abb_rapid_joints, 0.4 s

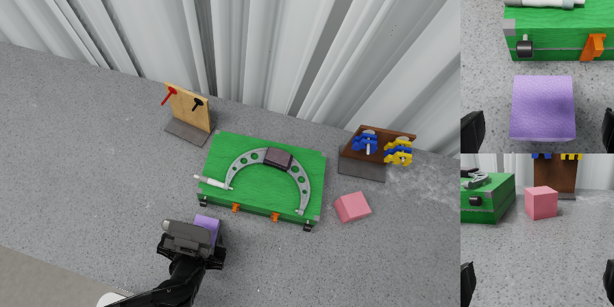R joints 6 0 0 -1 12 4, 189 -276 78, 97 16 -16, 17 -99 1, 100. L joints -58 82 -56 46 54 -86, 268 121 98, 69 4 -73, 5 -100 0, 92. Camera 156 12 807, 43 13 -89, 29 -96 0
T_ROB_R: MoveAbsJ [6.4,0.3,0.4,-1.2,11.7,3.7], vmax, fine, tool0;
T_ROB_R: g_MoveTo 99.8;
T_ROB_L: MoveAbsJ [-58.0,82.4,-56.2,46.2,54.2,-86.0], vmax, fine, tool0;
T_ROB_L: g_MoveTo 92.4;

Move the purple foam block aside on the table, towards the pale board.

T_ROB_L: MoveAbsJ [-57.1,82.6,-56.9,46.6,53.7,-85.1], vmax, fine, tool0;
T_ROB_L: g_MoveTo 92.1;
